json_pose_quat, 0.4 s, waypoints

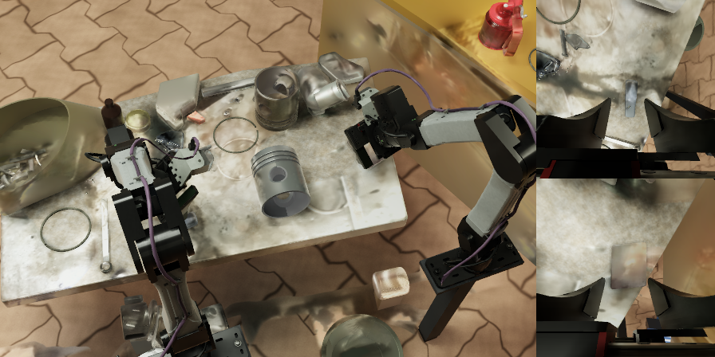R 335 -235 32, 61 7 -79, 23 -97 9, 87. L 322 249 79, 9 -59 -80, -99 -14 -1, 66. Camera -417 322 1273, 51 -20 -84, -35 -94 1
{"right": {"position": [0.335, -0.235, 0.032], "rotation": [0.006, 0.937, 0.127, 0.326], "gripper": 0.087}, "left": {"position": [0.322, 0.249, 0.079], "rotation": [0.205, 0.715, -0.623, 0.240], "gripper": 0.066}}

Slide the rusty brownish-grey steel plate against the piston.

{"right": {"position": [0.341, -0.236, 0.031], "rotation": [0.004, 0.934, 0.127, 0.333]}, "left": {"position": [0.309, 0.266, 0.059], "rotation": [0.228, 0.708, -0.621, 0.247], "gripper": 0.065}}
